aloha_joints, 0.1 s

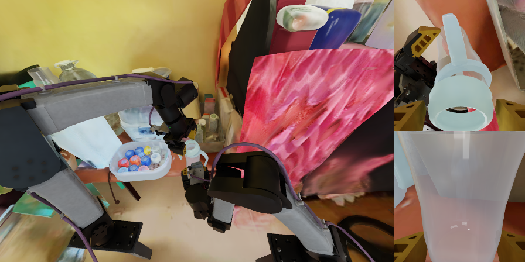R joints 74 136 43 81 59 10, 249 49 25, 96 25 -11, 25 -97 1, 54. L joints -39 96 87 -68 9 -109, 256 67 175, 7 -26 -96, 93 -35 16, 57. Camera -80 -5 558, 73 8 -68, 8 -100 -3
[-0.688, 1.677, 1.513, -1.185, 0.156, -1.898, 0.62, 1.292, 2.379, 0.756, 1.406, 1.033, 0.176, 0.58]

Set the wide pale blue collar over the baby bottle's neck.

[-0.688, 1.703, 1.522, -1.174, 0.157, -1.897, 0.50, 1.292, 2.379, 0.756, 1.406, 1.033, 0.176, 0.49]
